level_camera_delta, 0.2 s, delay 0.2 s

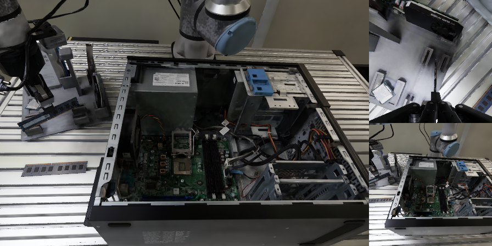R -285 388 358, 0 100 1, 68 0 -73, 1. Camera 469, 5 76 65, 100 -7 0

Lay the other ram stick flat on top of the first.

R501493492501501501499
